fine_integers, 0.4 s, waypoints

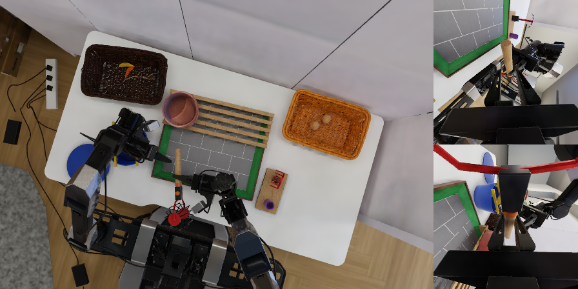R 299 70 190, -6 98 -17, -4 17 98, 19. L 342 120 212, -14 -84 -53, 6 -54 84, 31. Camera 395 -37 1415, 3 1 -100, 27 -96 0
29924,6950,18979,1141,-23882,-20061,1885,34193,11962,21178,21362,-169,-1888,3148

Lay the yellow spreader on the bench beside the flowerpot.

29125,-815,18986,-3695,-22009,-18956,0,34237,20727,21163,21213,-4806,2787,3012
